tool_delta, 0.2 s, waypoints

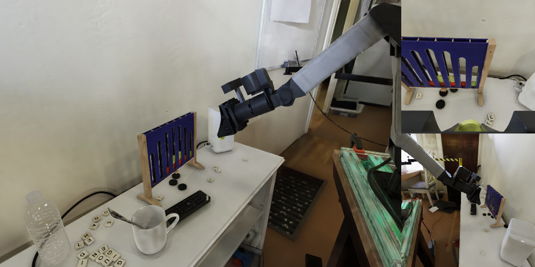R 74 298 660, -72 51 46, 53 -2 85, 29. Camera 504, 0 41 91, 100 0 0

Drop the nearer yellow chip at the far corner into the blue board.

R535466498499517503493
